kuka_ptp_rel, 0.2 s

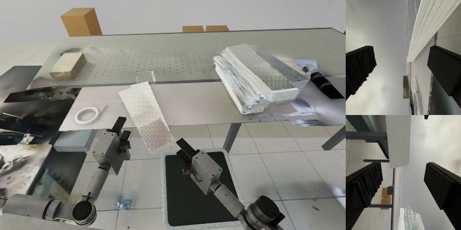R joints 109 -97 -119 -92 -49 9 -33, 459 30 27, 71 70 0, -1 1 100, 60. L joints 77 78 -25 -99 79 84 -14, 506 260 59, 100 -4 0, 0 0 -100, 71. Base. Head 8 46. Camera 125 8 550, 69 11 -72, 14 -99 -2

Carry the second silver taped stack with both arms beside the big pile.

R: PTP_REL {A1 0.60, A2 -0.44, A3 -0.13, A4 1.04, A5 -0.36, A6 -0.86, A7 0.26}
R: GRIP(60.2)
L: PTP_REL {A1 0.40, A2 0.04, A3 1.10, A4 0.00, A5 0.96, A6 -0.17, A7 -0.36}
L: GRIP(71.9)
